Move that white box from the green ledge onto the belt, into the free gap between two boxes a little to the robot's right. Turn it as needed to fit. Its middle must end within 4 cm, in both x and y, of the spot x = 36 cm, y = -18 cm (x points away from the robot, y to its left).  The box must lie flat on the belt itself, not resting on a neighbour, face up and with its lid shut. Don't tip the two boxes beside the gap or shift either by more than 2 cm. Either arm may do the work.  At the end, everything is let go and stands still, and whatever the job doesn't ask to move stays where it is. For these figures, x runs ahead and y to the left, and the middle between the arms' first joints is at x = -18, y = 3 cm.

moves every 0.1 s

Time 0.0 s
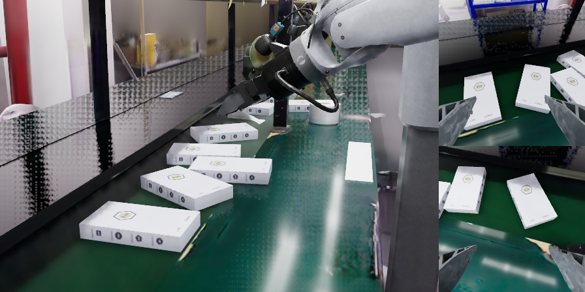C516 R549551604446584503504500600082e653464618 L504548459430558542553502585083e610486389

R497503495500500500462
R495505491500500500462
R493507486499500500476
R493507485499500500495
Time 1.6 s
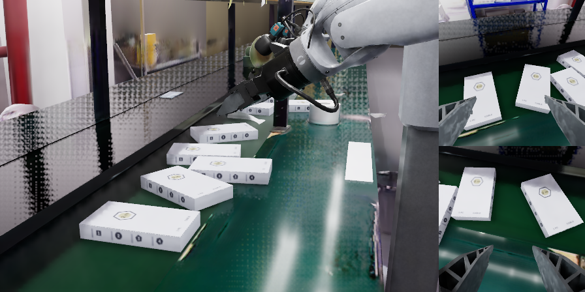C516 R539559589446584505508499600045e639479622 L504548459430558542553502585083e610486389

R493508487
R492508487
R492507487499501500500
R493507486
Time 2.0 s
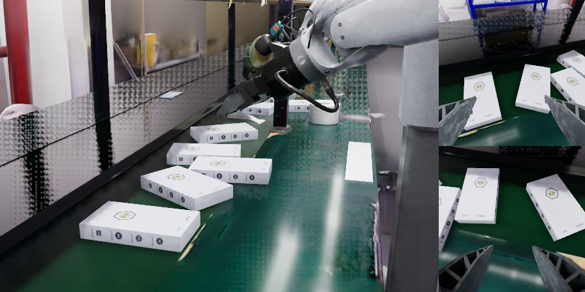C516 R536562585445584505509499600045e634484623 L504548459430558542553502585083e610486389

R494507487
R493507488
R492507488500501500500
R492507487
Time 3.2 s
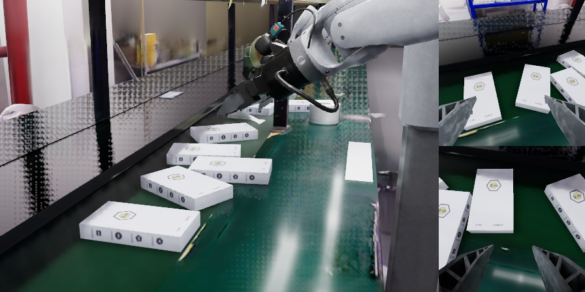C516 R526569572446584506511500599045e619498619 L504548459430558542553502585083e610486389

R491506488500501500500
R490506488
R490506487
R490505488
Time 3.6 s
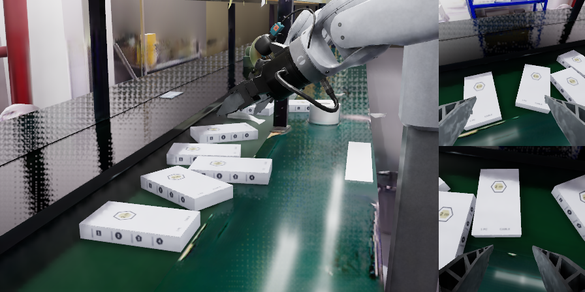C516 R523571568446584507512500599045e614502617 L504548459430558542553502585083e610486389

R491505489
R491505489500501501500
R490505490
R490506488
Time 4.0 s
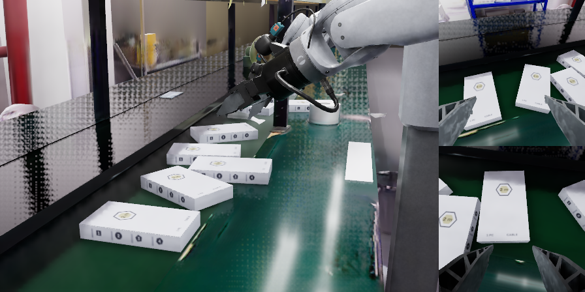C516 R519574564445583507513500599045e610505614 L504548459430558542553502585083e610486389

R490506489
R490505489
R490505489
R490505489500501500500
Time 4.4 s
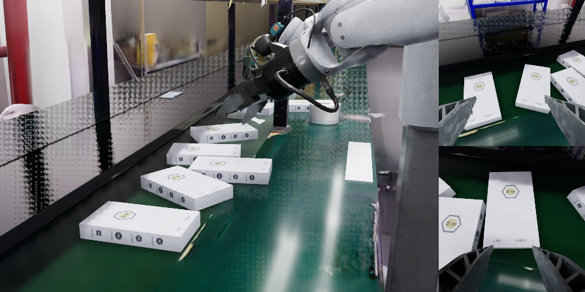C516 R515576561445583508513499599045e605509611 L504548459430558542553502585083e610486389

R490505490
R490505489
R490505489
R489505489500501501500
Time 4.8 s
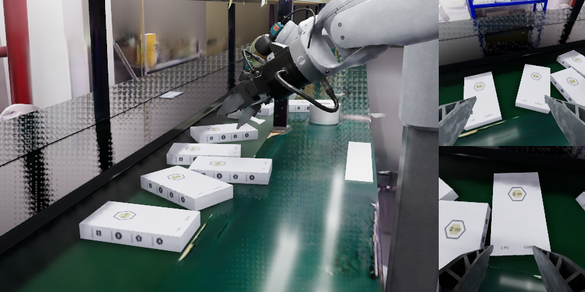C516 R511578557445583508514499599045e601511607 L504548459430558542553502585083e610486389

R489505489
R490505489
R489505490
R489505490
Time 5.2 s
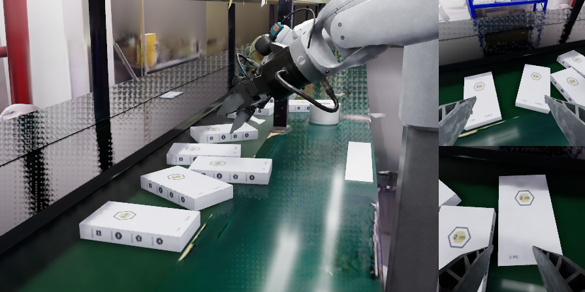C516 R507580553445583509515499599045e597514603 L504548459430558542553502585083e610486389

R490505490500501500500
R490504490
R489504489
R489504489
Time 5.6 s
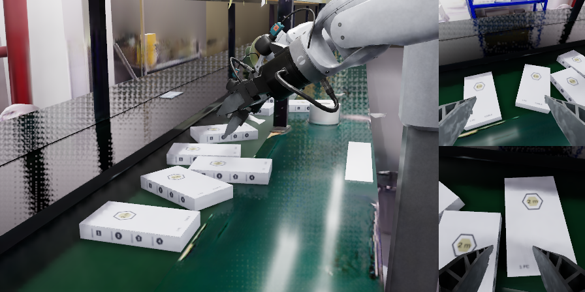C516 R503582550445583509516499599045e593515599 L504548459430558542553502585083e610486389

R489505489
R489505490500501500500
R489505490
R488504489
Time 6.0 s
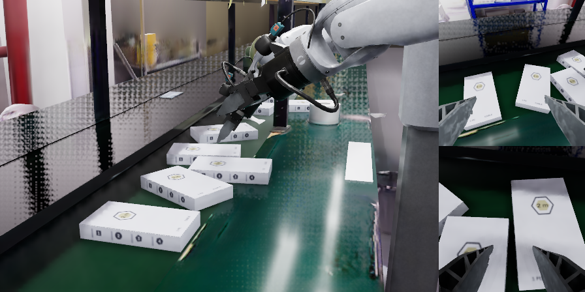C516 R498584547446583510517499598045e589517595 L504548459430558542553502585083e610486389

R489504490
R489504491
R489504491500501501500
R489504491
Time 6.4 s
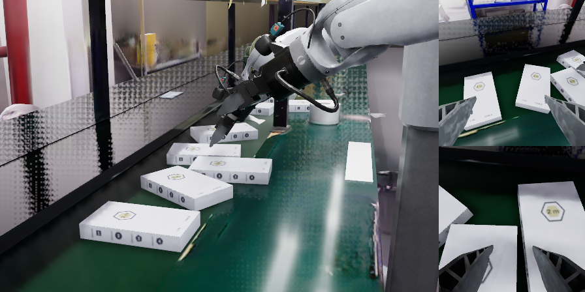C516 R494586543445583511518499598045e586518590 L504548459430558542553502585083e610486389

R491504490
R491503492
R492502493
R492502494
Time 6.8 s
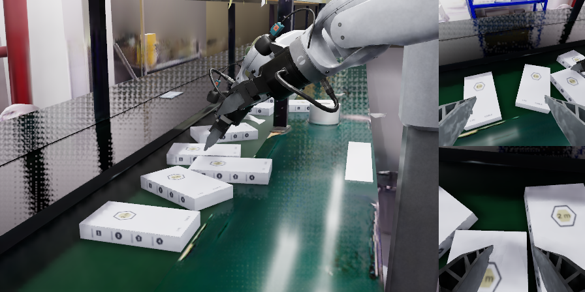C516 R491587541445583511519500598045e583518587 L504548459430558542553502585083e610486389

R493502494
R494502495
R495502495
R496501496
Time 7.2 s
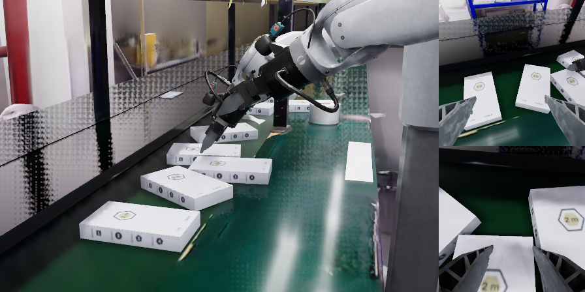C516 R489588539445583511519500598045e581519584 L504548459430558542553502585083e610486389

R496501496
R496501497500501500500
R496501497
R496501497
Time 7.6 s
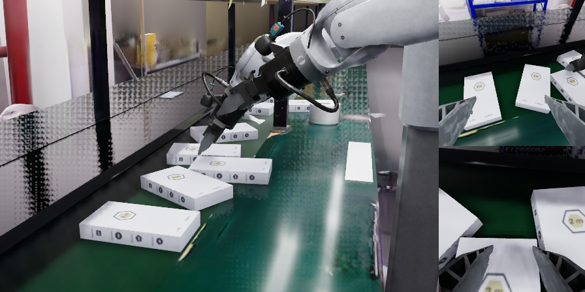C516 R487589538445583511519500598045e580519582 L504548459430558542553502585083e610486389

R496500497
R496500497
R496500497
R496500497
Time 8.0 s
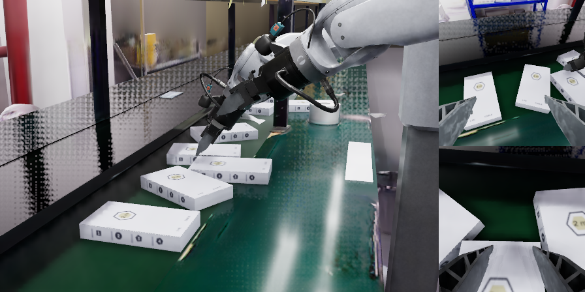C516 R486589537445583511520500598045e579519581 L504548459430558542553502585083e610486389

R496501497
R496501497
R496501497
R496500497
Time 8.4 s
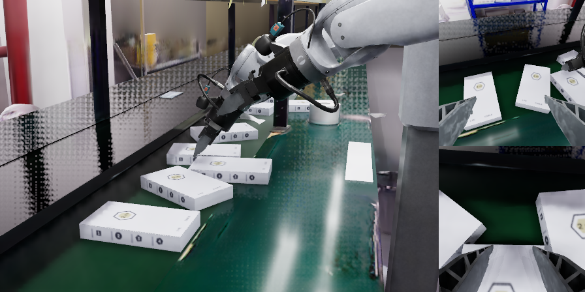C516 R485590537445583511520500598045e578519579 L504548459430558542553502585083e610486389

R497500497
R498500498
hold
hold
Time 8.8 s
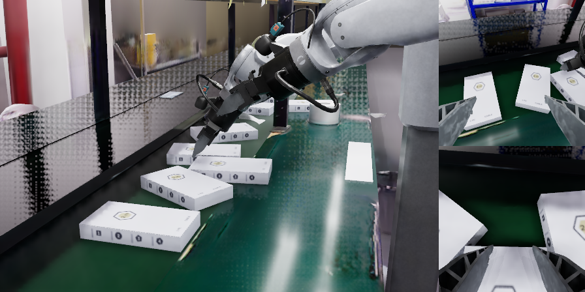C516 R484590536445583511520500598045e578518578 L504548459430558542553502585083e610486389

hold
R494502500 L502503502499503500500
R489504501500500499500 L504506504498505499500
R487504502 L505508503498506498500
R490502500 L504506502498504499500e504510503
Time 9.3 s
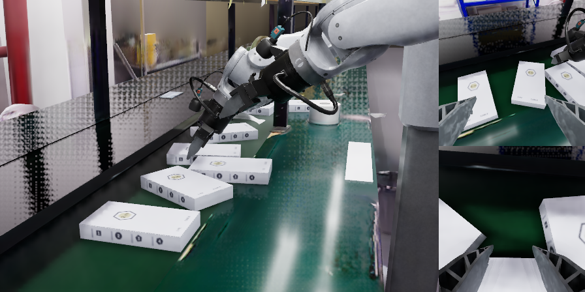C516 R480592537446583511520500598045e576518576 L506550461434560545558503581083e609486389

R493503500499500497500 L504507502497505499500e504511503
R494506500499500495500 L505508506498507499500
R492505502499500496500 L506510506497509499500
R493504500499500496500 L507510506498508499500
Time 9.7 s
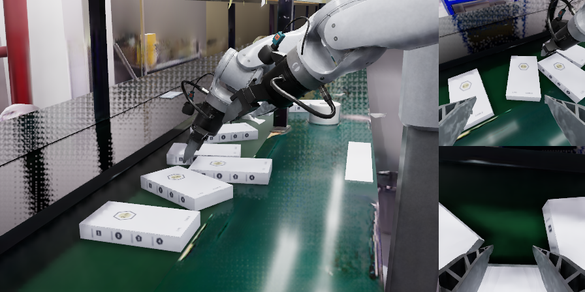C516 R478594537451587510519500598045e573516572 L509553463440562550567505574083e608487389

R495504500499501496500 L507511505497508498500
R496503499499500496500 L508512505496509498500e493502500
R497504499499500496500 L508512505496509498500e493503500
R496504500499501497500 L506510505498508498500
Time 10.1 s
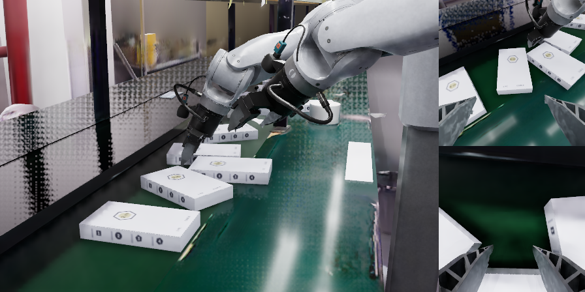C516 R477597537457590509519500598045e571515568 L512558466448566554576506565083e605487389

R498503499499500497500 L506511506497509498500
R500502499499500496500 L507511506496509499500
R500501499499500496500 L508511507497509499500
R499501499499500497500 L509512506497509498500
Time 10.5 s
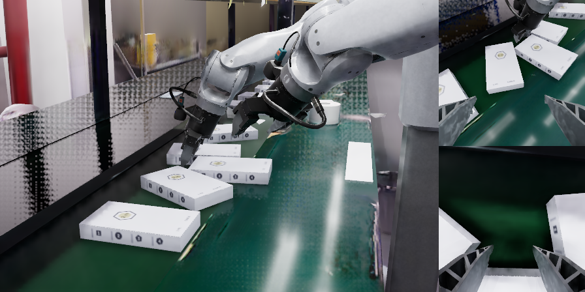C516 R477598537462592508519499598045e569513566 L515562469457569557584508554083e599485388

R500501499499500497500 L508513505496509498500
R501501499 L508512506496509498500e485498500
R501500498499501498500 L509512506497510498500e485498501
R501500498499501497500 L506510506497509498500
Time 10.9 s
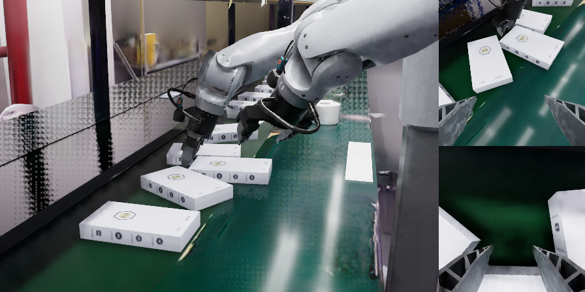C516 R478599537465593507519500598045e568513564 L519567471467573559591508542083e593483388

R503500498 L506511505496509498500
R505499498 L507510506497510499500
R508500498499500499500 L508511506497510499500
R508501499 L508511505496509498500
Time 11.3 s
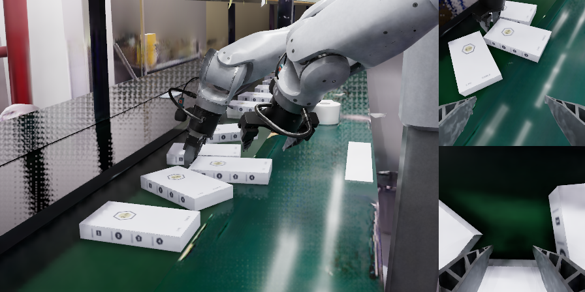C516 R480598536467594507519500598045e569513565 L522571474476577560596507529083e584479389

R510501498499500498500 L508511505496509498500
R513501497499500497500 L507511506497509499500
R515502497499500496500 L508512506496509498500
R515503497499500496500 L509512505496509498500
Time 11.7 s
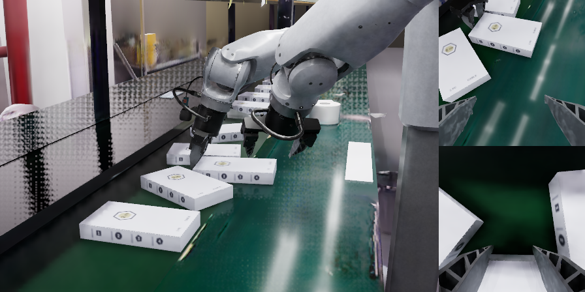C516 R484598535470595506520500598045e570514567 L525575476485580559599506516083e573475392

R515503497499500496500 L507510504497508499500
R517503496499500495500 L507510503497507498500
R518503496499500495500 L506509503497507498500
R518503496499500496500 L506509503497507499500
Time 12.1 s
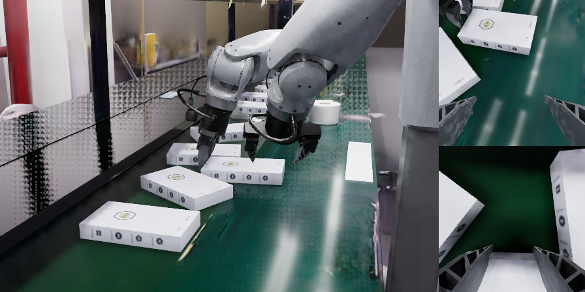C516 R489598534475597506520499598045e572516569 L527579478493582557600505505083e564471396

R518504497499500496500 L506508503497506499500
R516503497499500496500 L505507504498506499500e479490513
R517503497499499496500 L504507504498506499500e479490515
R517503496499499496500 L504507501497506499500
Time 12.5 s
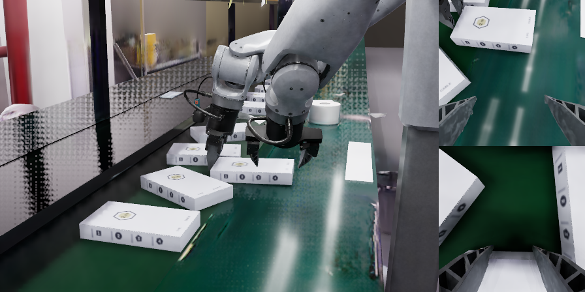C516 R495598533479598505519499598045e573517571 L529581480499584554600503497083e557468401

R518503496499500496500 L504507503498505499500
R518503496499500496500 L505507503498505499500
R518504496498500496500 L504507503498506499500
R518504496498500496500 L504506503498506499500e482493517
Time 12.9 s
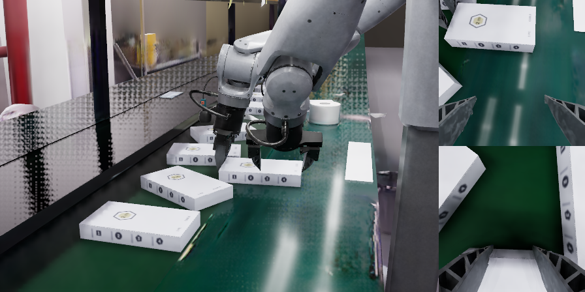C516 R500597531483599503519500598045e575518573 L531584481504585552599502489083e552467405

R515505498499500497500e501498506 L503505502499504500500e485492515
R514505498e501498507 L502504500498503500500
R515504498 L501503500
R516504498 L501503501499502500500
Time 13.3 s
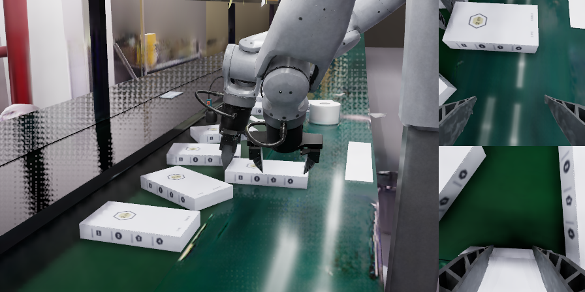C516 R504597531484599503520500598045e576518576 L532585482507586551599501485083e548465409

R516505498 L501503501499502500500
R515506498 L501502502499502500500e491495510
R515506498 L501502501499502499500e491494511
R515506498 L501502500
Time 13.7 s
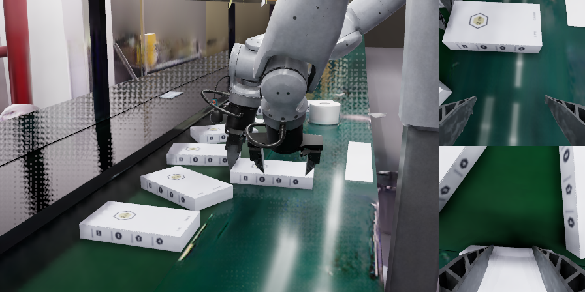C516 R507597530484599503520500598045e578519578 L533586482509586549598500483083e545464412

R514506498e500497505 L500502500500502500500
R513506498e499496505 L501502500
R512506499 L501502500
R510506499 Le494495509
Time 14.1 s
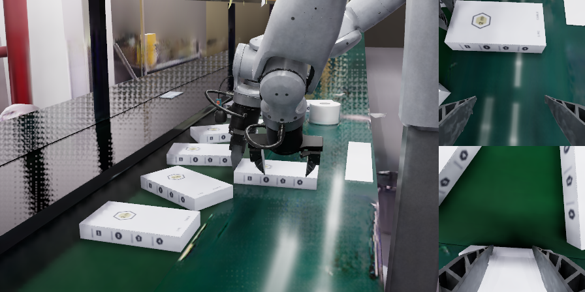C516 R509597529484599503520501598045e578518579 L533587483509586550598500481083e545464413

R510506499 Le493494510
R511506498 L499501498
R512506498
R512506498e499497503
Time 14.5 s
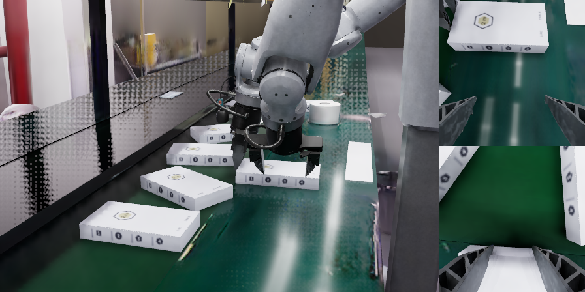C516 R511597529484599503520500598045e578518580 L533587483509586550598500481083e543463415

R512506498e498496504
R511506499
R512506499 Le495495507
R512506499 Le495495508
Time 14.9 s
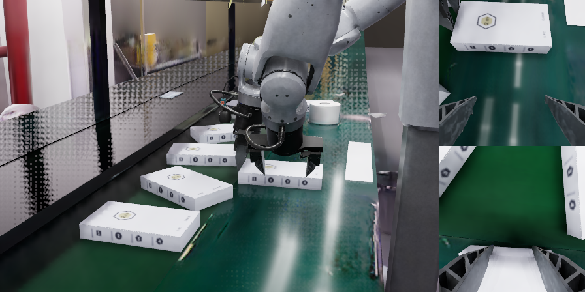C516 R512597529484599503520501598045e578517581 L533587483510586550598500481083e543462416

R512506499
R512506498
R511506498e498496502
R510506499e497496502
